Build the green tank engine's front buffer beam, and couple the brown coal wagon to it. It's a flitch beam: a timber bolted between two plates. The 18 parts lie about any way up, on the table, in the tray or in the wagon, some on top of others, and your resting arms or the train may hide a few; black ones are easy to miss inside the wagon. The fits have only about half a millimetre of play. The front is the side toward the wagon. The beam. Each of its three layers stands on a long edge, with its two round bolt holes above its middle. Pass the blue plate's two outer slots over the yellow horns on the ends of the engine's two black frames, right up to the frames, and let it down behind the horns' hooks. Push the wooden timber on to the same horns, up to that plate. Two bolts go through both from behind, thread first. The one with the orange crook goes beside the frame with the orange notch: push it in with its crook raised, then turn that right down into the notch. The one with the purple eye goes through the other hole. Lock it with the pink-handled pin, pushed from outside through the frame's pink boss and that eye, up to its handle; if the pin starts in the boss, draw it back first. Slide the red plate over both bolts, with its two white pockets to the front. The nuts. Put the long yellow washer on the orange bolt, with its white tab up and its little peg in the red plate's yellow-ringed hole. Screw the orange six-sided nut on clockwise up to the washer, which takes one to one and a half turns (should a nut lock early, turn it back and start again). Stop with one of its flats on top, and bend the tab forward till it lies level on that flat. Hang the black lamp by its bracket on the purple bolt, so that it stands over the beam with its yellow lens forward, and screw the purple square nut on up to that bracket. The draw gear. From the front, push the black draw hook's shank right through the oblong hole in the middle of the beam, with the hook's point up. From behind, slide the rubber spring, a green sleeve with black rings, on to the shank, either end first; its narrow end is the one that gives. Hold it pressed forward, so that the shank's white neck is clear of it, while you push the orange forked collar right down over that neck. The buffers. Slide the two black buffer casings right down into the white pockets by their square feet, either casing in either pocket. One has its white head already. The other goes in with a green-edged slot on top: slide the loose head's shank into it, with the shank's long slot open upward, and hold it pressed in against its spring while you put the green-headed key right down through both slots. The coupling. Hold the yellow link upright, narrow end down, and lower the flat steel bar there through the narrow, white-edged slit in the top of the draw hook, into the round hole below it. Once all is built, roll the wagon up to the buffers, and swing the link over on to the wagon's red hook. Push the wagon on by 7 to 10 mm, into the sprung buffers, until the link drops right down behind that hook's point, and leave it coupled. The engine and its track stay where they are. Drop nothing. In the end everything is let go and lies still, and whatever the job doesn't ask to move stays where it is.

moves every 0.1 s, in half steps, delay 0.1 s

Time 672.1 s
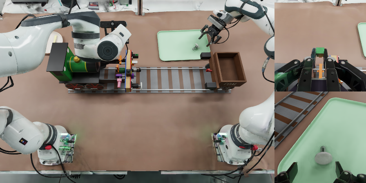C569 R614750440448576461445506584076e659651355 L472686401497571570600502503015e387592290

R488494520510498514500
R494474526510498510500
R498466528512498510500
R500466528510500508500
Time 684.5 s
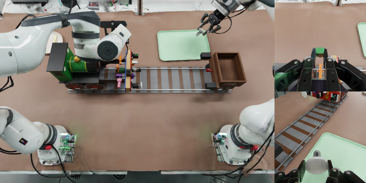C569 R600717438436567462446497584046e662638350 L472686401497571570600502503015e387592290

R418414451498522508490
R410424449500524508490
R402436447500524508490
R398446445500524508490
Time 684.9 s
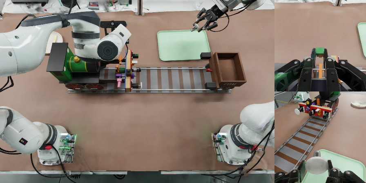C569 R584700431427561468457496590046e662623341 L472686401497571570600502503015e387592290

R395458443500524508490
R390466445500526508490
R388478447500526508490
R388486451500526510490
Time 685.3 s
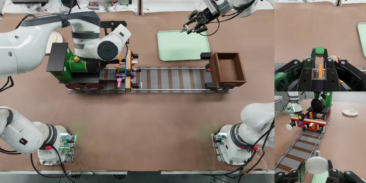C569 R566694422420555476469496595046e659613333 L472686401497571570600502503015e387592290

R388498453502524510490
R388504457502524512490
R390516461504522514490
R390524465506522516490
